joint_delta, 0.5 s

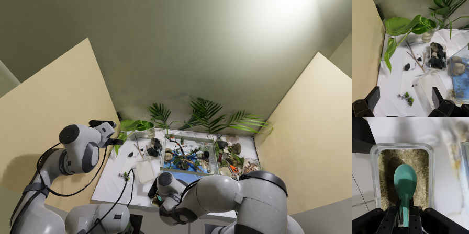R joints 36 -1 29 -158 3 154 -11, 162 35 66, -3 -3 -100, 95 -30 -2, 16. L joints 6 -63 7 -161 1 126 7, 349 373 389, 47 0 -88, 4 -100 3, 88. Camera -73 -5 1109, 68 4 -73, 10 -99 3

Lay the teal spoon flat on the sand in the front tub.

R483510517521498497501484 L500500500500500500500501
